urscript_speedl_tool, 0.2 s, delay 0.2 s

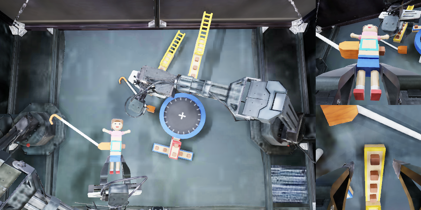R -36 826 160, 0 100 1, -88 0 47, 58. L -139 663 -94, -11 43 89, 97 25 0, 30. Camera 853, -1 99 11, 100 1 0

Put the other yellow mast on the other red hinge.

speedl(in_tool([0.000, 0.001, 0.006, 0.00, 0.00, 0.01]), a=5) # right
rq_move(10) # right
speedl(in_tool([0.000, 0.000, 0.000, 0.00, 0.00, 0.00]), a=5) # left
rq_move(255) # left
